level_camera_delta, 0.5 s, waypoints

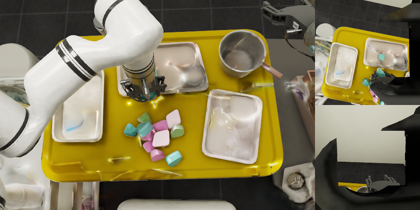R 230 520 356, -13 58 81, 99 2 15, 62. L -60 640 208, 0 100 2, 98 -1 22, 37. Camera 700, -6 96 27, 100 6 0

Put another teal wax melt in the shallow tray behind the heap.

L538515540508460493463
